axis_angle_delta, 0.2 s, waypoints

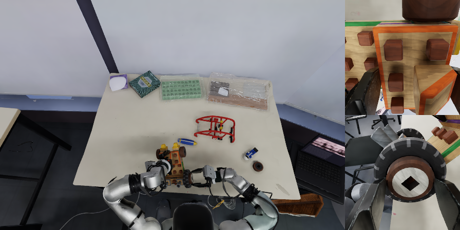R 217 -26 131, -6 95 -32, 99 1 -15, 51. L 297 85 172, 60 -24 -76, 80 23 55, 63. Camera 71 60 1021, 48 2 -88, 4 -100 0

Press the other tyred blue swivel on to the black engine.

right gripper: 7.1
left position: 0.0 0.1 -0.1; rotation: 0.15 0.68 0.71 0.5; gripper: 5.0
